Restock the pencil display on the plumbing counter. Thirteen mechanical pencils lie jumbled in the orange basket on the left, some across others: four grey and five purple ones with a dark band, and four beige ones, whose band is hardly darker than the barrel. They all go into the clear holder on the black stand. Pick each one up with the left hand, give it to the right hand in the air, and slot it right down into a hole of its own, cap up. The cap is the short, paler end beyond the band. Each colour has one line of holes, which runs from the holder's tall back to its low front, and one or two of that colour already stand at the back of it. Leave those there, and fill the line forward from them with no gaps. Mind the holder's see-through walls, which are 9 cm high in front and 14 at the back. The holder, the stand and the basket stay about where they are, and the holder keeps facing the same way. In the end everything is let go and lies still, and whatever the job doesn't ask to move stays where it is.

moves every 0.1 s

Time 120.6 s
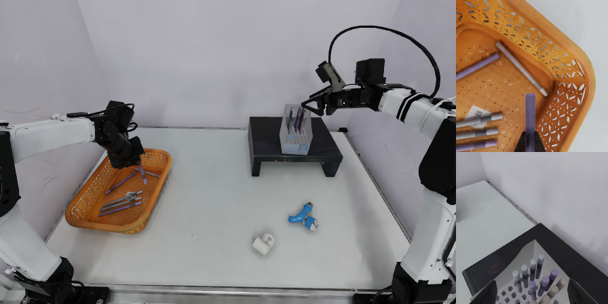C541 R566595426430540560564498576060 L425636392509590542587472540007

R441490440542481480500 L551428515510508497494
R437485443552479478500 L564437515506512493494
R439483447557479478500 L573447512502515490494
R441484450560479478500 L580455505499517488494
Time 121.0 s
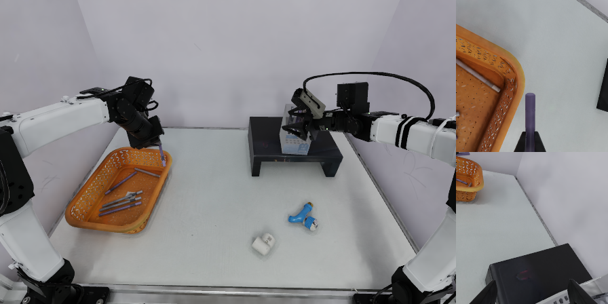C541 R543601402422534553537456582060 L447619398520586547590465526007

R442486451560480478500 L584462495497519486494
R443487451560480479500 L587464488497520484494
R442487450560480479500 L581468483497519485494
R443488449560480480500 L575471481497518485494
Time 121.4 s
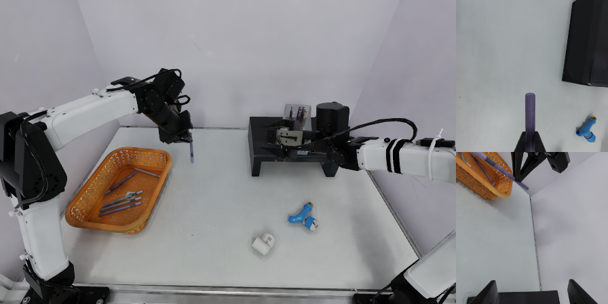C541 R526604387416527547509421561060 L470615396536585537589457512007

R443490451557482481500 L557473484498514487494
R444493453554483483500 L542475487499511489494
R448494466544489487500 L523475492501506492494
R451500480534493491500 L512474497503503493494
